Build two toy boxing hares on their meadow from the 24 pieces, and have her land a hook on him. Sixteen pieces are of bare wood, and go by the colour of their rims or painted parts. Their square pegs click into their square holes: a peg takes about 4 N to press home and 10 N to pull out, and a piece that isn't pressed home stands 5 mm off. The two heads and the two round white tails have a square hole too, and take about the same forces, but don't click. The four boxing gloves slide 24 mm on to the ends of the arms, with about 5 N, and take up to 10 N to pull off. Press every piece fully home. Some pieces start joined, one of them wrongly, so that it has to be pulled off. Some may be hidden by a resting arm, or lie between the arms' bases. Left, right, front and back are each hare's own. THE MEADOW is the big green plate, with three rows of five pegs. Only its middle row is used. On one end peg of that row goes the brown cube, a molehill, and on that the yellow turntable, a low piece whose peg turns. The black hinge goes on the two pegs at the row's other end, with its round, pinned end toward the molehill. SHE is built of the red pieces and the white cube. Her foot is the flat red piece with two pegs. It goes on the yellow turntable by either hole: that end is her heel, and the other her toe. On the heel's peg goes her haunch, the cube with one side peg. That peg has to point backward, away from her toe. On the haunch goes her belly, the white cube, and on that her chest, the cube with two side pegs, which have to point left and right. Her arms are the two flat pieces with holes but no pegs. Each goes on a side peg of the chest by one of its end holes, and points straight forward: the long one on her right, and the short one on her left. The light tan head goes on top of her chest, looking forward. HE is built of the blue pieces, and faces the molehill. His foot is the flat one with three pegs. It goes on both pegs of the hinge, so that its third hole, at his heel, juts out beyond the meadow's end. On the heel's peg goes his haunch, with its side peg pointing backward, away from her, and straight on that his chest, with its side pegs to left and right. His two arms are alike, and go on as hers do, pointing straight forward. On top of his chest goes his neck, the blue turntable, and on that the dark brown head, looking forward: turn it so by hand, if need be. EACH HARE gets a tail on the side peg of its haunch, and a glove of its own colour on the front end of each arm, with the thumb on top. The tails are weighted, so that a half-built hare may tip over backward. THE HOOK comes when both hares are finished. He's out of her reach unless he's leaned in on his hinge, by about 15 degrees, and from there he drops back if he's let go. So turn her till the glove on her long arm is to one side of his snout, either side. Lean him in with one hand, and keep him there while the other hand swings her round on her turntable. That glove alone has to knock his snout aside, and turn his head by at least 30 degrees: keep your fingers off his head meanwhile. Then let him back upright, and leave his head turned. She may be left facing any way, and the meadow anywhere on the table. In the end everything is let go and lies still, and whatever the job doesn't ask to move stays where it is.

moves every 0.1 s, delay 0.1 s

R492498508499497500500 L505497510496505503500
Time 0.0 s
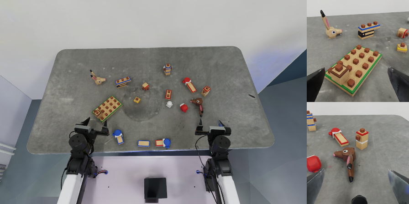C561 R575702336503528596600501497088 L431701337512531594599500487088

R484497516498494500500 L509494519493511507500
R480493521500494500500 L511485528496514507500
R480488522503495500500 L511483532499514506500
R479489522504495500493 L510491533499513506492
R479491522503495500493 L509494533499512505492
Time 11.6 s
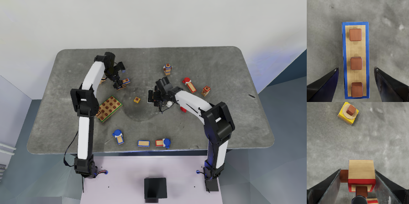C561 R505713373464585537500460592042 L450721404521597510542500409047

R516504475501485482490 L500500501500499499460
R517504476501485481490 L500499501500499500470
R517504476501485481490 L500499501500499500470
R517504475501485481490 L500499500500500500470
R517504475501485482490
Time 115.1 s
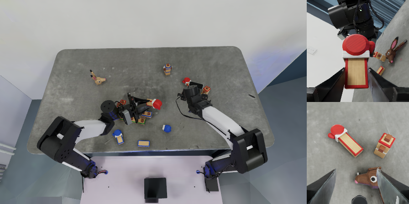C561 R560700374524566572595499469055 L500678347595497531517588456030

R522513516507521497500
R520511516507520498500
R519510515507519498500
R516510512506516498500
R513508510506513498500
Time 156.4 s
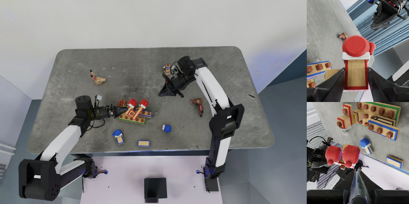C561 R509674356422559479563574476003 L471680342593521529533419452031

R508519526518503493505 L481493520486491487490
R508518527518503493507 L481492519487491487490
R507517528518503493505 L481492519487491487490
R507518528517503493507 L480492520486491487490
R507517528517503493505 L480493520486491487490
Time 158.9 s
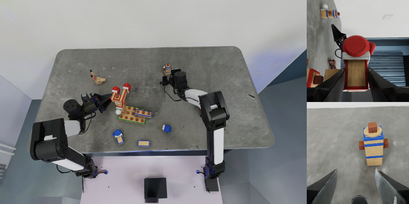C561 R523714416464546581593518532052 L452683361585501553501400500030

R507508516513503495500
R505504511509502497500
R504502508508502497500
R504502507507502498500
R505505506506503498500
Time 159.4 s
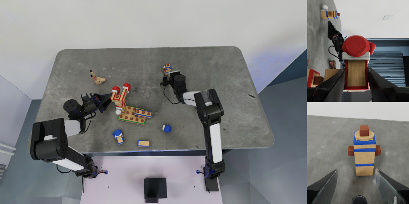C561 R526718422468534588595507532052 L452683361585501553501400500030

R505505506506503498500
R505504506507503498500
R505504506507502498500
R504503504505502498500
R503500502503502499500
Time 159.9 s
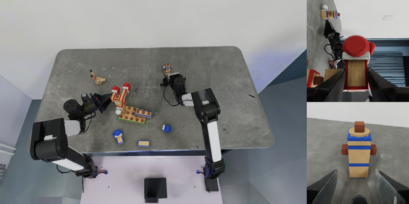C561 R527721424471528592596501530052 L452683361585501553501400500030

hold
hold
hold
hold
hold
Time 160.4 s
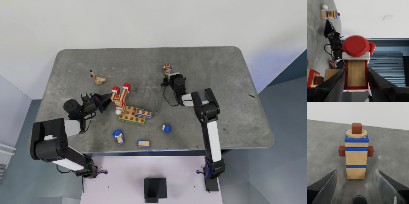C561 R528720425473526593596500528052 L452683361585501553501400500030

hold
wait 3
L500503500
L500505500500500499490
L500505499
L500503499
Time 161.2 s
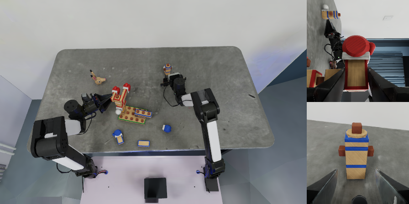C561 R528720425473526593596500528052 L452685362585501553500400500030

L500503499
L500504499
L500505499
L500505500
L500504500
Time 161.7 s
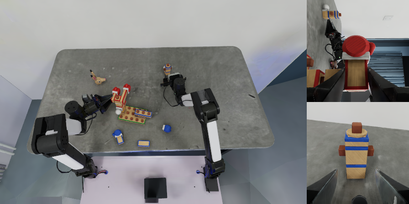C561 R528721425473526593596500528052 L452686362585500553500400500030

L500502499
hold
hold
L500508499498500500490
L500514498497500499490
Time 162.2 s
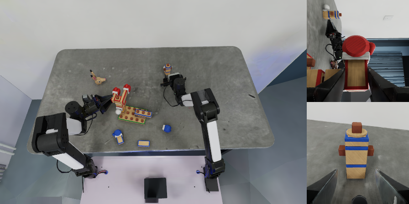C561 R528721425473526593596500528052 L452687362585500553500400500030

L500516498496500499490
L500514498495500499490
L500513498494500500490
L500513499494499500490
L500513499494499500490
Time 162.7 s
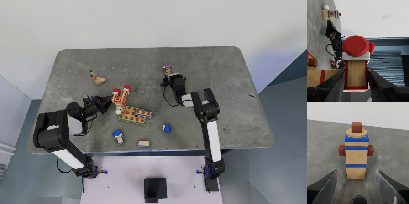C561 R528721425473526593596500528052 L452688361585499553500400498030

L500505499497500500490
L500497500499500500490
hold
hold
hold
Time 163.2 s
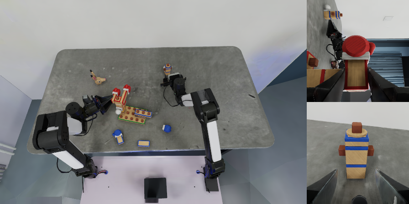C561 R528721425473526593596500528052 L451688362585500553499400500030

hold
R497503511 L500500500500500500524
R494506521 L500500500500500500524
R494507522499499500500 L500500500500500500519
R495507519
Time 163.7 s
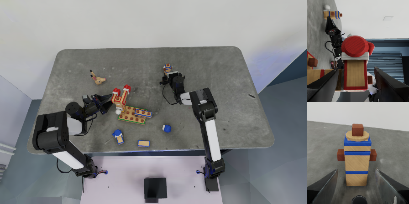C561 R526722430473525593596500528052 L451688362585500553500400500051

R496504514 L493501496
R498504510 L485502491
R499502506499499500492 L479502486
R500501503499499500492 L477502483
R501500502500500500460 L477506491496500502500
